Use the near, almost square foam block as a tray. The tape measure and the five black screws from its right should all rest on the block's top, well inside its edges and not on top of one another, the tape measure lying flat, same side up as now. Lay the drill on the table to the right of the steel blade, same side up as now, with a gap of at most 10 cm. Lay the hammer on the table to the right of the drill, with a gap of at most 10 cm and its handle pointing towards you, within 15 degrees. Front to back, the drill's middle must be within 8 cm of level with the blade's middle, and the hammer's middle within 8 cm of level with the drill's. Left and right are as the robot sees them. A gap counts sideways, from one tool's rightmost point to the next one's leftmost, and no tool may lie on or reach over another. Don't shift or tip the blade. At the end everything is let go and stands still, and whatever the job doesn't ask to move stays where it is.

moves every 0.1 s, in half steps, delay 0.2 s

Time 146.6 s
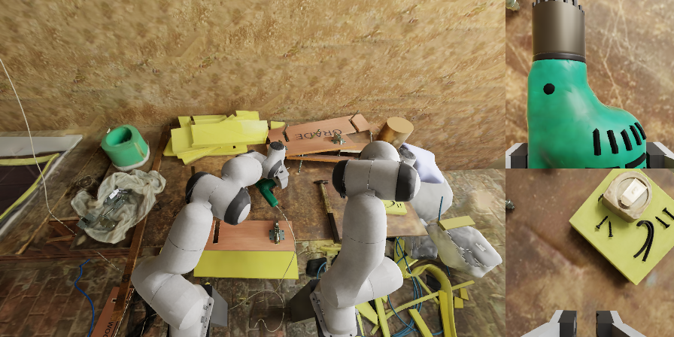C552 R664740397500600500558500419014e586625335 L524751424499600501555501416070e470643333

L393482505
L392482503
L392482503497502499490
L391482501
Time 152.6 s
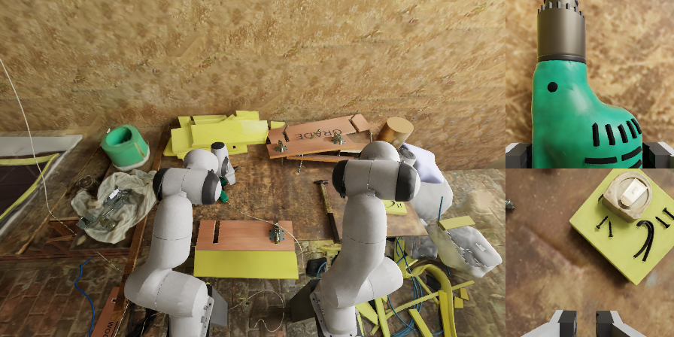C552 R664740397500600500558500419014e586625335 L455764438501600501559501420076e445643343

L499472492
L497474493
L497464493
L497454493
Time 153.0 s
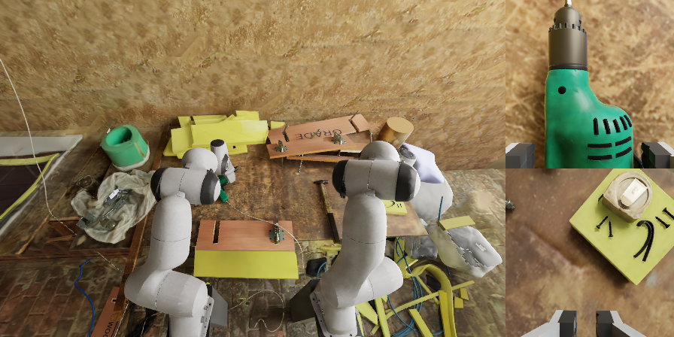C552 R664740397500600500558500419014e586625335 L455760438501600501559500420076e445641342

L497436493
L495424491
L492416490
L489412487
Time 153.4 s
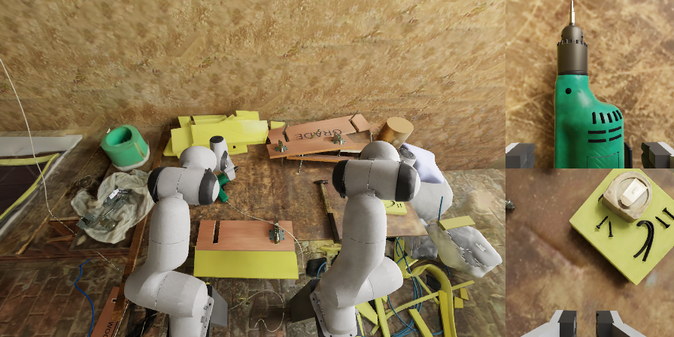C552 R664740397500600500558500419014e586625335 L455752439502600501560500420076e444637339

L480416482498490505500
L470422477496484506500
L456432470496478506500
L446440465496476506500
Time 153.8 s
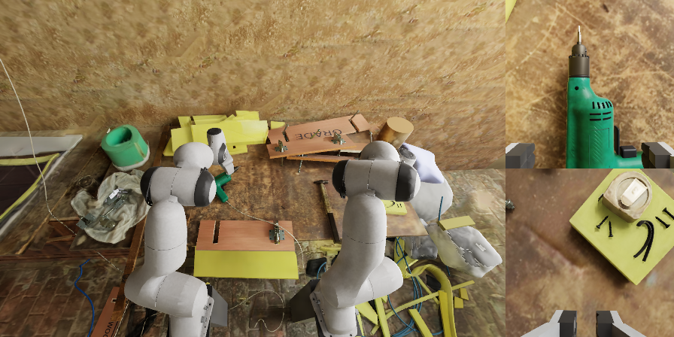C552 R664740397500600500558500419014e586625335 L453737438502600501563500423076e443629333

L436452462498476505500
L430460458497474503500
L427466455497474503500
L425468456496474501500
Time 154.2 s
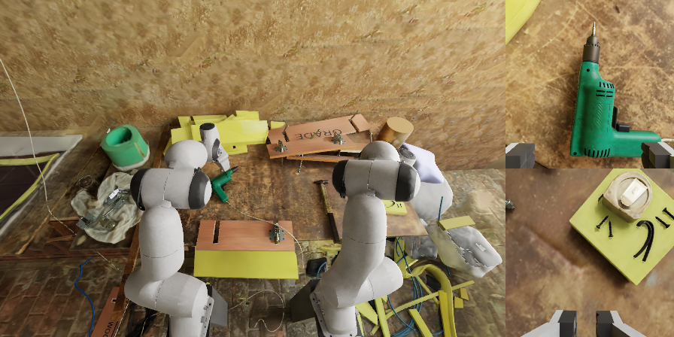C552 R664740397500600500558500419014e586625335 L444730434501600501572500431076e440624327

L430470458496476501500
L438472462496478501500
L449476468496480501500
L467484476496486501500
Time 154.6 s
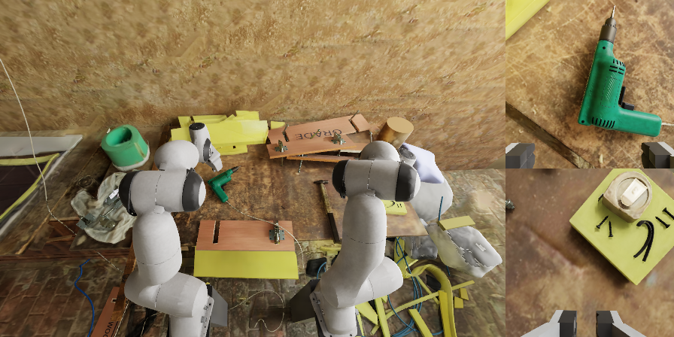C552 R664740397500600500558500419014e586625335 L435726429500600501579500439076e438620323

L473488480498488501500
L475490484498490501500
L475490486498490501500
L474490489498492501500
